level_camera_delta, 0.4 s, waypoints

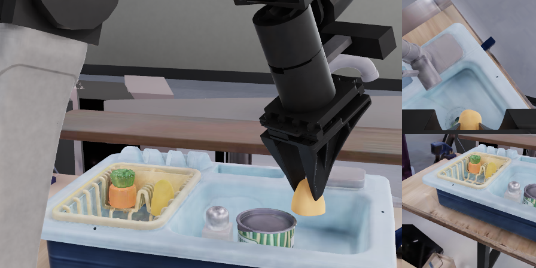R 114 239 626, 35 89 29, 63 0 -78, 23. Camera 356, 0 28 96, 100 0 0

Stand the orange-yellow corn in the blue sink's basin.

R514539505502516498477
